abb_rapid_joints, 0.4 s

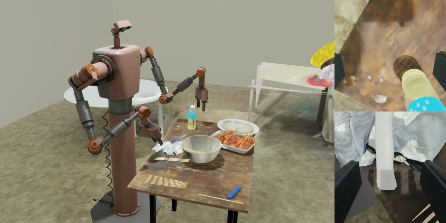R joints 123 -68 -134 -113 45 89 -4, 314 -111 73, 24 43 -87, 88 -48 0, 50. L joints -115 -99 90 -107 14 132 -36, 450 426 139, 0 4 -100, 66 -75 -3, 78. Camera 947 -1676 890, -32 88 -34, 94 34 0
T_ROB_R: MoveAbsJ [122.8,-67.9,-134.0,-113.4,45.1,88.6,-3.7], vmax, fine, tool0;
T_ROB_R: g_MoveTo 50.4;
T_ROB_L: MoveAbsJ [-115.3,-99.3,90.4,-107.2,14.0,131.8,-36.1], vmax, fine, tool0;
T_ROB_L: g_MoveTo 77.9;

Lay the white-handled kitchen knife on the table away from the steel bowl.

T_ROB_R: MoveAbsJ [122.7,-69.4,-135.1,-112.7,43.2,89.5,-2.7], vmax, fine, tool0;
T_ROB_R: g_MoveTo 48.2;
